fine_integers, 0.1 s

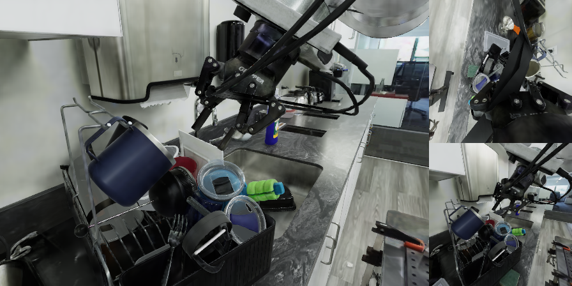R 457 279 470, 39 43 -81, 87 12 48, 46. Camera 248 568 586, 54 -77 -35, -82 -58 0
45727,27913,46957,18346,23186,9468,4610

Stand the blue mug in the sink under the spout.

48234,30217,46259,19201,22489,9993,4606
